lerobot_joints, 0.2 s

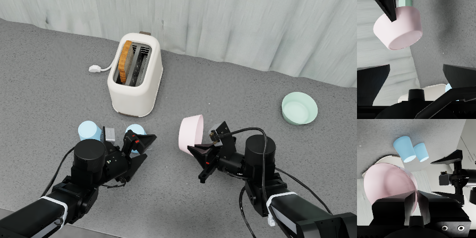R joints 14 98 37 34 -48 4, 345 -30 198, 38 87 -32, -75 49 44, 4. L joints -14 85 27 31 28 -76, 340 82 188, 62 -65 -44, -32 30 -90, 83. Camera 64 -4 991, 41 2 -91, 9 -100 2
{"right_j1.pos": 14.5, "right_j2.pos": 97.9, "right_j3.pos": 37.1, "right_j4.pos": 33.6, "right_j5.pos": -48.1, "right_j6.pos": 4.4, "right_grip.pos": 5, "left_j1.pos": -14.1, "left_j2.pos": 85.4, "left_j3.pos": 26.6, "left_j4.pos": 30.9, "left_j5.pos": 28.1, "left_j6.pos": -76.0, "left_grip.pos": 99}

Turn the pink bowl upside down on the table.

{"right_j1.pos": 15.3, "right_j2.pos": 99.2, "right_j3.pos": 35.2, "right_j4.pos": 47.2, "right_j5.pos": -50.8, "right_j6.pos": 12.3, "right_grip.pos": 0, "left_j1.pos": -16.5, "left_j2.pos": 87.1, "left_j3.pos": 25.7, "left_j4.pos": 40.0, "left_j5.pos": 29.1, "left_j6.pos": -85.2, "left_grip.pos": 99}
